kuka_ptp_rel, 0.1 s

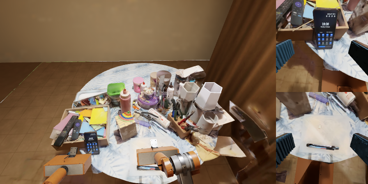R joints 96 -112 -116 -115 -28 97 8, 333 -63 215, 52 4 -85, 9 -100 1, 88. L joints -66 -72 146 -136 48 81 -54, 340 301 170, 71 4 -70, 5 -100 0, 88. Torso joints 294. Base. Camera 59 0 852, 73 1 -68, 0 -100 -1

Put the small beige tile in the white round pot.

SET_base({forward 5.0, left 0.0, turn_left 0.00})
